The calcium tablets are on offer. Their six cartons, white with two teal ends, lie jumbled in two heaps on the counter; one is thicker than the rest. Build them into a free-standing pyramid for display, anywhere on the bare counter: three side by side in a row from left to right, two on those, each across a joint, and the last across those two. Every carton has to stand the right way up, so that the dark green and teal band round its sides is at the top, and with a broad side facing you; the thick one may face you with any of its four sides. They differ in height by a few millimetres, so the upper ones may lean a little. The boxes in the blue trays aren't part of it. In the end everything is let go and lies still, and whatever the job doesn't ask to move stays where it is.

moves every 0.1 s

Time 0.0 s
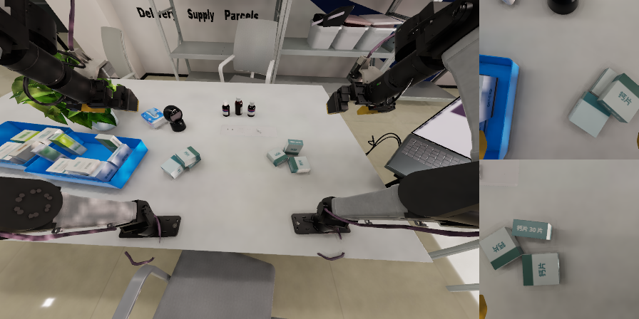C555 R584565343496588547600503503095 L409562341501588548600497503095

R499499506506502499500
R499498511511503499500
R496505510516505498500
R494509509520506498500
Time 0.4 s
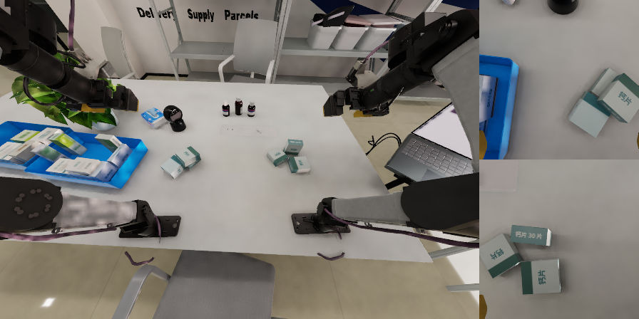C555 R583569344498586551600502502095 L409562341501588548600497503095

R490518505522508498500
R489523506524509498500
R488527507527510498500
R489527509529512499500
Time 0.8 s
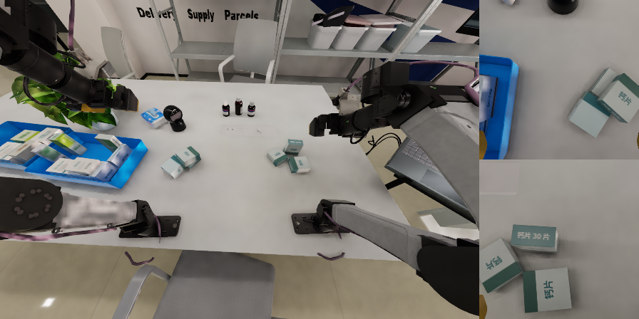C555 R576585340501577564600500498095 L409562341501588548600497503095

R488525511532513500500
R487522513535513501500
R480526514535509503500
R474530513533506505500
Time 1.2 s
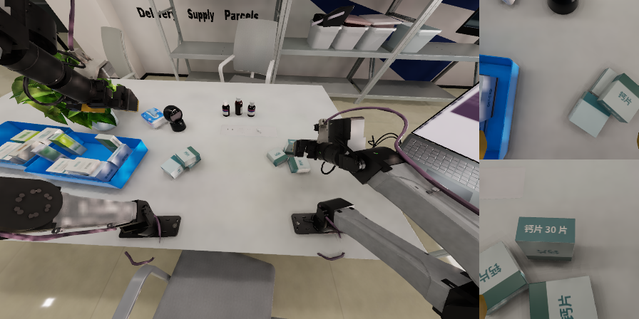C555 R568604338504561579600498496095 L409562341501588548600497503095

R481530517525505504500
R489528521518506503500
R500512524513508502500
R503503523511507502500
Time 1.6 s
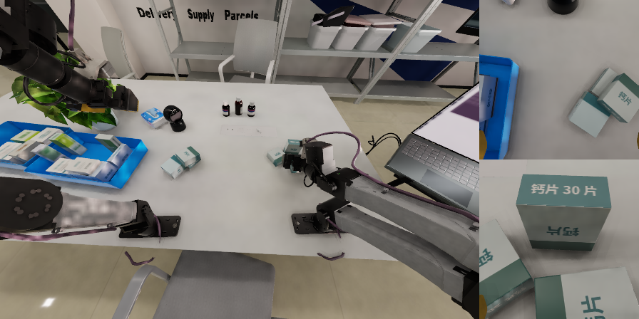C555 R565621340506557582600496495095 L409562341501588548600497503095

R502488519511505503500
R501483515511504503500
R502484510509503503500
R503489507507503502500
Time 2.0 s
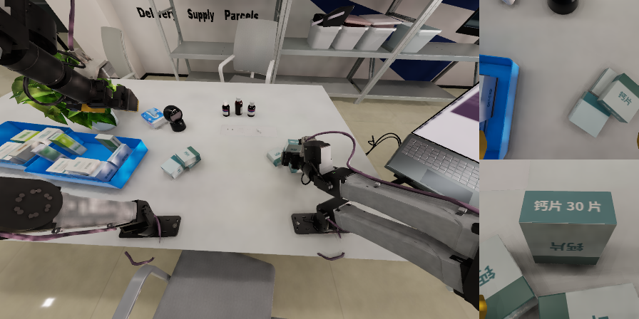C555 R564620343506553585600498494095 L409562341501588548600497503095

R503491505505503501500
R503492504504502501500
R503493504504502501500
R503493504504502501500
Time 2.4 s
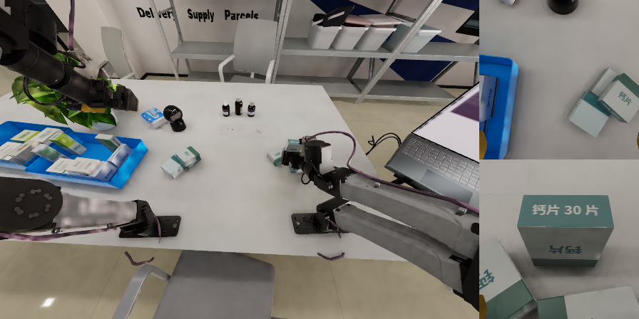C555 R564619343507552585600498493095 L409562341501588548600497503095

R502493504504502501500
R502493504504502501500
R502493504504502501500
R502493504504502501500
R502493504504502501500
R502494503503502501500
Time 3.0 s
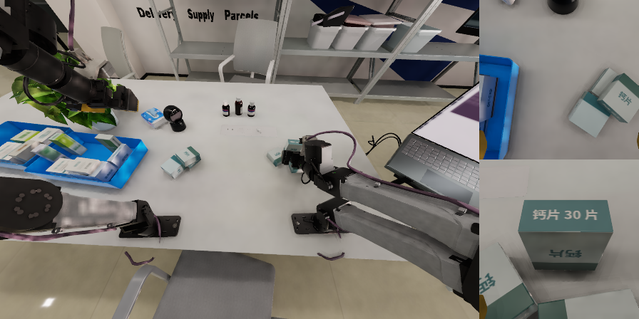C555 R564618344507551586600499493095 L409562341501588548600497503095

R502496502503502500500
R501497501
hold
hold
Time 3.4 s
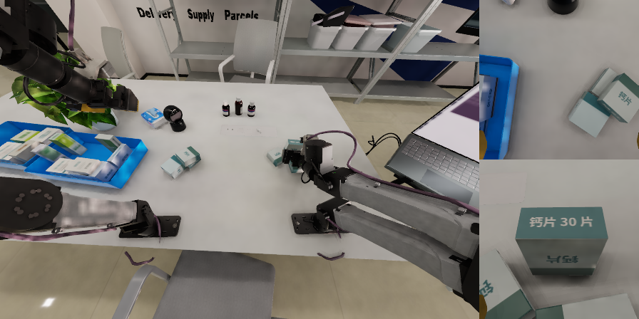C555 R565618344508549587600499491095 L409562341501588548600497503095

hold
hold
hold
hold
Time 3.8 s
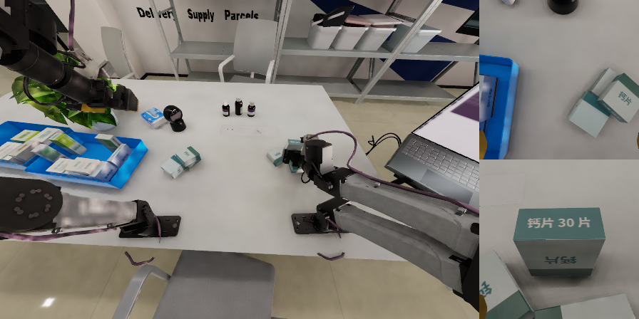C555 R565618344509549587600499490095 L409562341501588548600497503095

R497497508503499502500
R495493517507498503500
R493496524507498503500
R492501528506497502500
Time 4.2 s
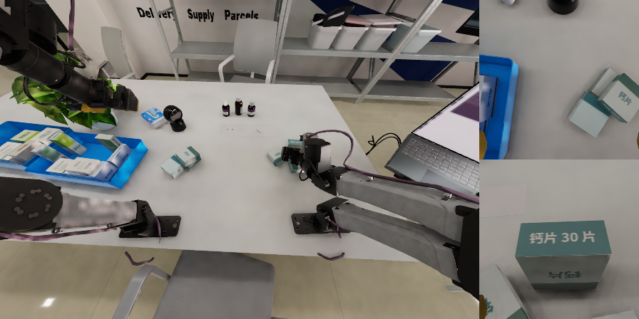C555 R565618348509547588599501489095 L409562341501588548600497503095

R494503530504497502500
R496500534505497502500
R496496533505497502500
R494494531505497501500
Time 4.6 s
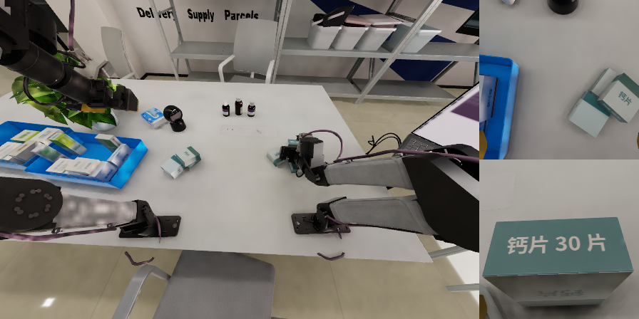C555 R566625354511549586599500488095 L409562341501588548600497503095

R496496520504497500500
R499502511501498500500
R500501506
R498500504
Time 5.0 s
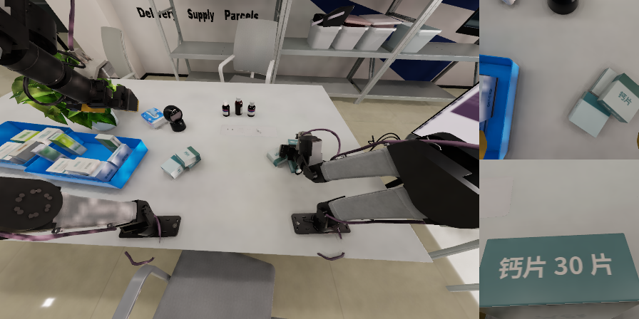C555 R567625357511548587599500487095 L409562341501588548600497503095

R497499504
R497500504
R497500503
R497500503
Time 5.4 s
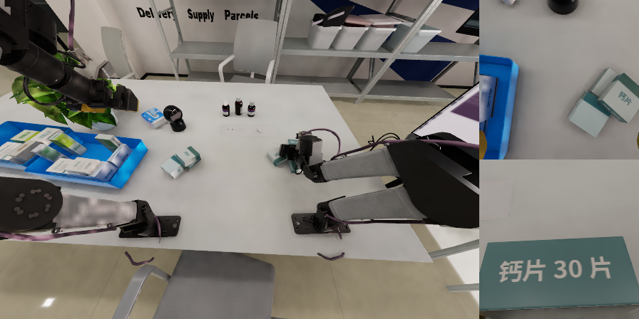C555 R567625357511548587599500487095 L409562341501588548600497503095

R496501503
R496500503
R497501503
R497501503
R496501503
R497501502
R497501502
R497501503500497499462 L504512499493504503500
R497501502499497499462 L508524498486507507500
R497501502499498499480 L523540500478516510500
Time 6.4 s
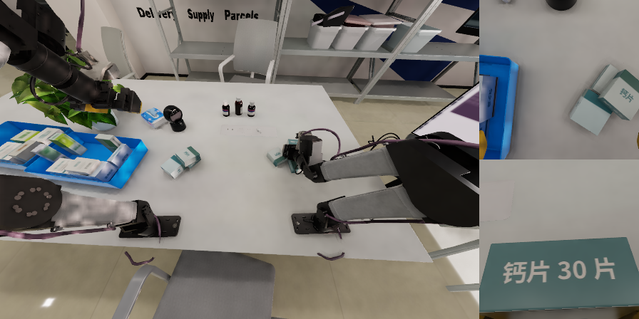C555 R567625358511547587599500488064 L411564342500590543600500498095

R497501502499498499493 L535552500472522512500
R497501502499498500493 L546562501466528514500
R498501502499498500493 L550566501464530515500
R496505490492498502490 L551566503464531516500
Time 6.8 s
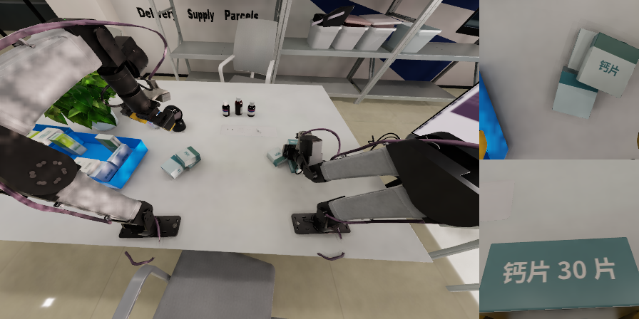C555 R567625358511547587599500487064 L429583345498599512594506465095

R494509479484499504490 L550563505466531516500
R490498482479501514504 L542553505472526514500
R487487491475503522500 L534545504477522511500
R487492503467511531490 L518531497482514508500
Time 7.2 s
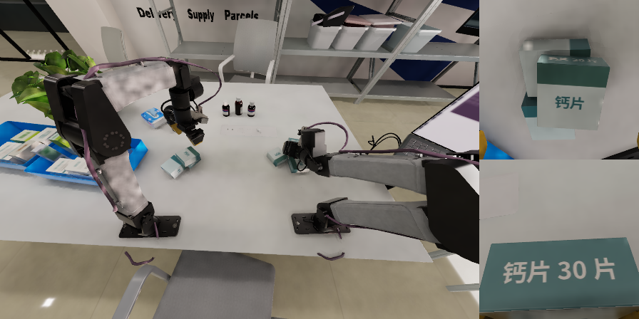C555 R565619356506559581598512483064 L446602349486598487579504439095

R491505506458517536490 L506521494486509506500
R495520500451523539504 L497509491490505505500
R495526490448526540500 L495502490493503504500
R495518482450530540490 L494499491494502503500
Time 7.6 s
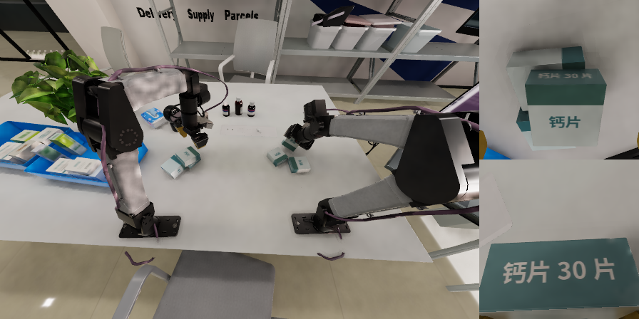C555 R565619364497585553581533452064 L448607350483597483576502435095

R494509481452533539490 L494498491494501503500
R494501481454535537504 L494499491494501503500
R493497480455536536500 L495498490494501503500
R494496482457536534490 L495499490494501503500
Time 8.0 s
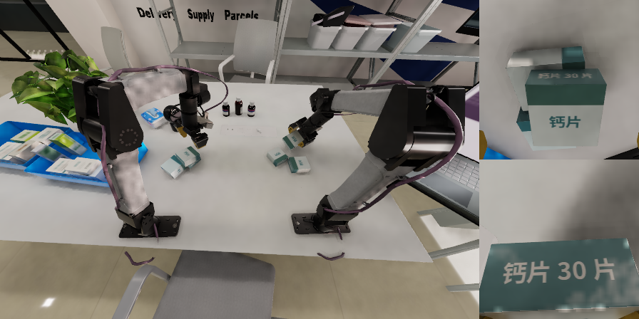C555 R567618367480595523546530416064 L448607350483597483576502435095

R496495485459536532490 L495498490494501503500
R497500489464531528504 L495498491494501503500
R497504491469527524500 L495499491494501503500
R494510486474519519500 L495499491494501503500
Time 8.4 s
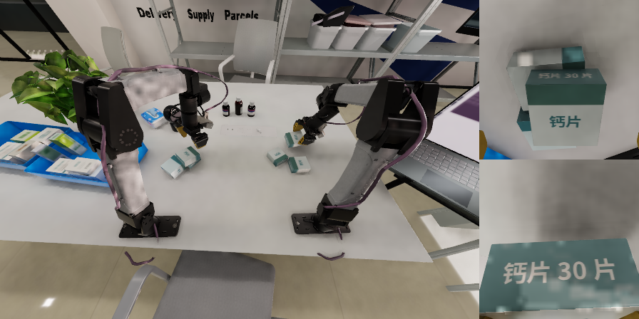C555 R570619370463593507511512401064 L448606350483597483576502435095

R492514483479513515490 L495499490494501503500
R491509484485507511490 L495499490494501503500
R491502486489504509504 L495499490494501503500
R492499487491502507500 L495499490494501503500
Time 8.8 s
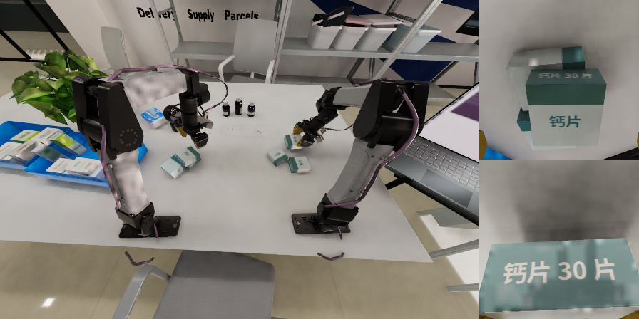C555 R569622370458591502503504400064 L448606350483597483576502435095

R493499487491502507490 L495499490494501503500
R493499487492501506490 L495499492494501503500
R493500487492501506504 L496500494496501503500
R494500487492501506500 L497500496497501502500
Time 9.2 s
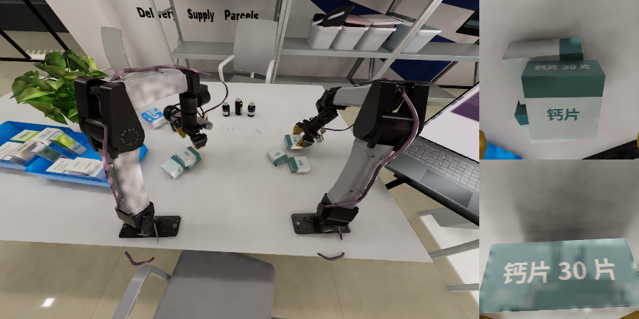C555 R569622370458591502502503400064 L447606348481596480575501434095

R494500487492501506500 L498500497
R494500487492501506490 L498500497
R494500487492501506490 L499500497
R494500487492501506504 L499500497
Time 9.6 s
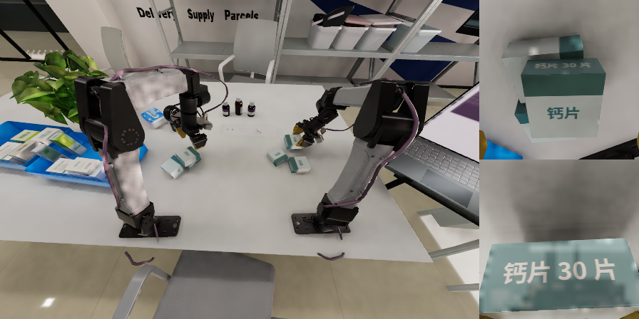C555 R569621369457590501502502400064 L446606348481596479575501434095

R494500488493500505500 L498500498
R495500491494500504490 L498500498
R497499494496500502490 L498500498
R498498496498499501504 L499500497
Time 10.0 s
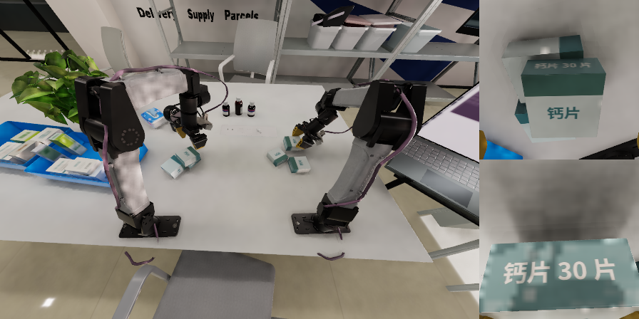C555 R568622367454589497501498400064 L446606348481596479575501434095

R499498498 L499500497
R499498498 L499500497
R499498499499500501490 L498500497
R499498499 L498500497
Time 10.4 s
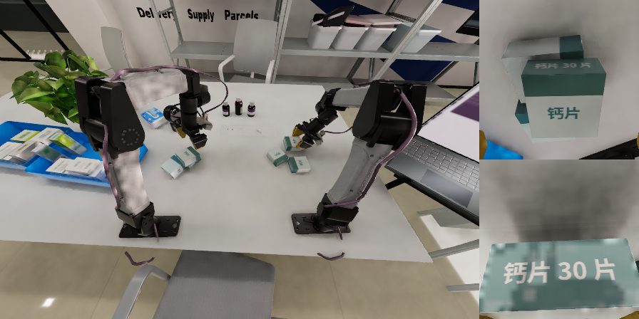C555 R568622367454589497501497400064 L446606348481596479575501434095

R499498499499499501504 L498500497
R499498499 L499500497
R499498499 L499500497
R499498499499500500490 L499500497
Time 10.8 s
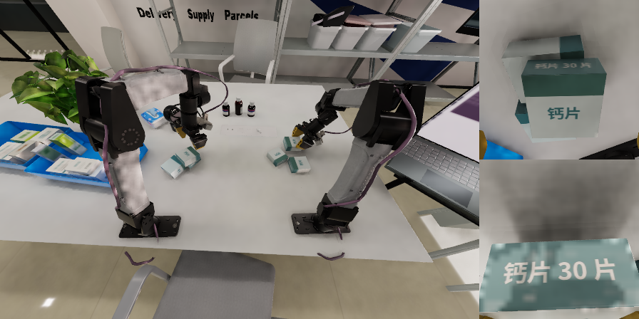C555 R568622367453588497501497400064 L446606348480596479575501434095

R500497500 L499500497
R500497500500500500504 L499500497
R500497500 L498500497
R500501502501499500490 L497505497500500501500
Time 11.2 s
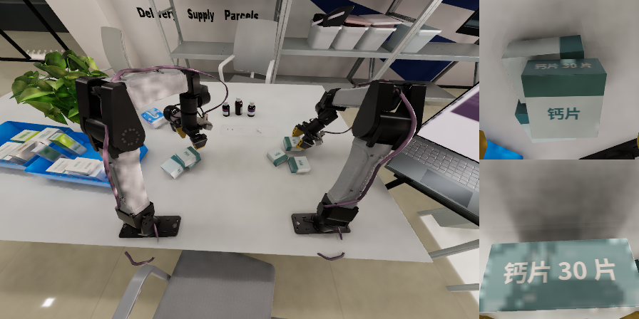C555 R568622366453588496501496400064 L446606348480596479575501434095

R500504505502499499490 L495511496501500501500
R500509504502499499504 L494518494502500500500
R499513503 L494520498505500499500
R499515501501500499490 L495519502508500497500
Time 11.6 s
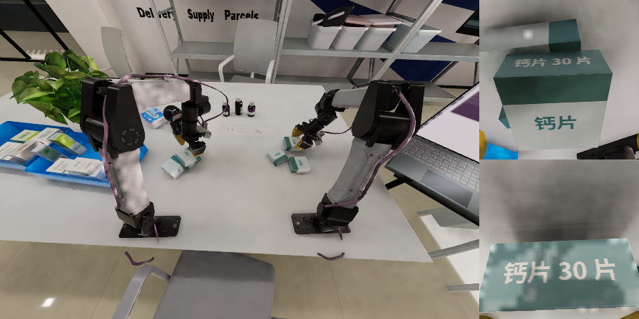C555 R568624367454589498501498400064 L444613343476593472575499433095

R499516499 L494518505509499497500
R499514499500500500504 L493516506509498497500
R499513499 L493515506509498497500
R499510498 L499512508508500497500
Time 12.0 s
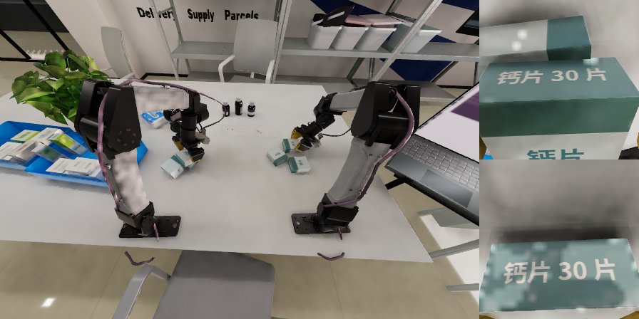C555 R568627367454589498501498400064 L441620340476593471575499434095

R499509497499500500490 L504508509506501497500
R499506497 L506503511507501497500
R499505498499500500504 L505502509506501497500
R499505498 L505502509506500497500
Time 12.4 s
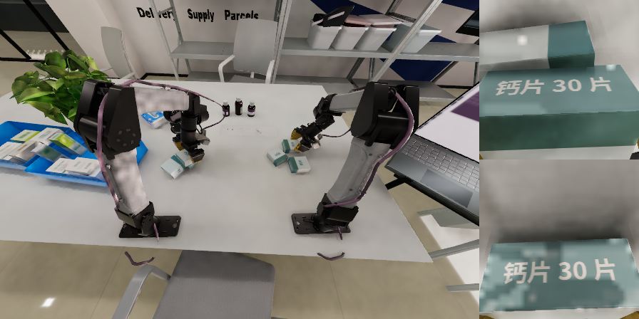C555 R568628367454589498501498400064 L441621341476593472575499434095

R499505498499500500490 L504502508506500498500
R499505498 L504501508505500498500
R499505498499500500504 L503501508505500498500
R499505498 L503501508505500498500
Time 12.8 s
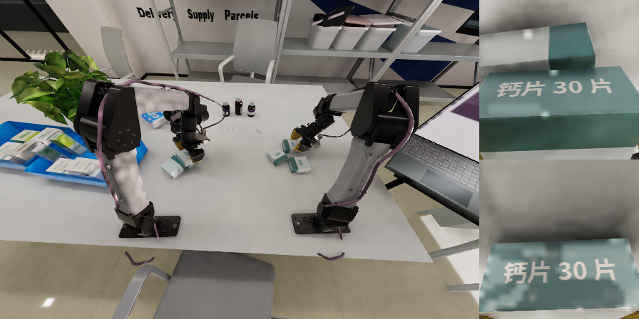C555 R568628367454589498501498400064 L441621341476593473575499434095

R499505498499499500490 L503501508505500498500
R499505498 L503501507505500498500
R500504498499500500504 L503501508505500498500
R501504498 L503501507505500498500
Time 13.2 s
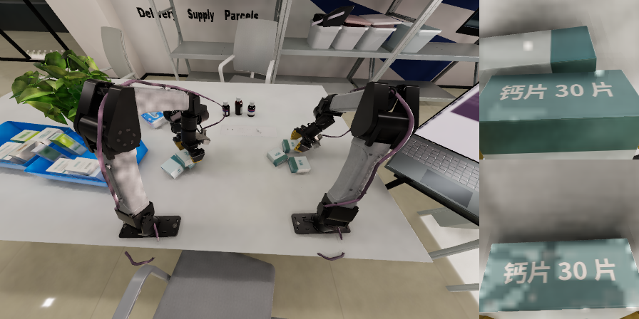C555 R568628367453588498500498400064 L441621341477594473575500434095

R501505498 L502500506504500498500
R500504498499499499490 L502500505504500498500
R500505498 L502500505504500498500
R500505498499499499504 L503500505504500498500
